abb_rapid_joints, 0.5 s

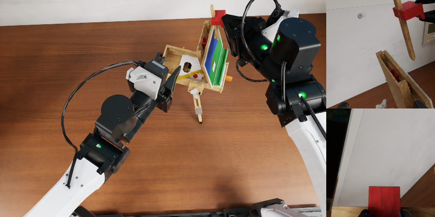R joints 10 78 79 -16 -15 73, 423 -132 400, 88 42 -24, -11 -31 -95, 20. L joints -36 69 50 20 0 0, 341 2 358, 81 -59 1, -59 -81 2, 41. Camera 27 32 896, 37 -2 -93, -5 -100 0
T_ROB_R: MoveAbsJ [10.2,77.7,79.1,-15.6,-15.1,73.0], vmax, fine, tool0;
T_ROB_R: g_MoveTo 19.8;
T_ROB_L: MoveAbsJ [-35.8,69.1,49.8,19.8,-0.4,-0.3], vmax, fine, tool0;
T_ROB_L: g_MoveTo 41.0;

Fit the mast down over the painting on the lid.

T_ROB_R: MoveAbsJ [14.7,80.3,80.7,-14.3,-10.2,74.8], vmax, fine, tool0;
T_ROB_R: g_MoveTo 0.0;
T_ROB_L: g_MoveTo 41.7;
